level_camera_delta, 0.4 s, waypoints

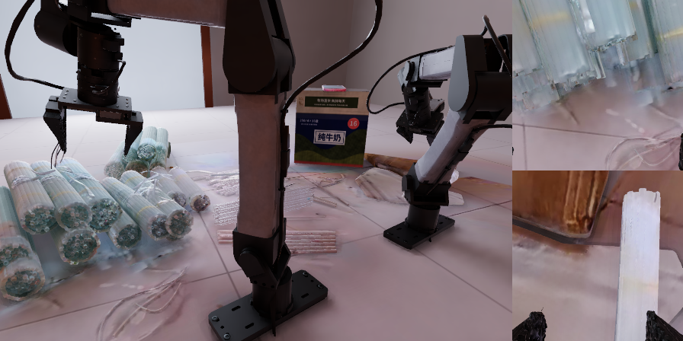R 484 217 860, 43 80 41, 68 1 -74, 57. L -281 142 512, -27 95 14, 90 20 39, 93. Camera 383, 0 34 94, 100 0 0

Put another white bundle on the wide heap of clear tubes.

R370499572501477497501 L500500500500500500501
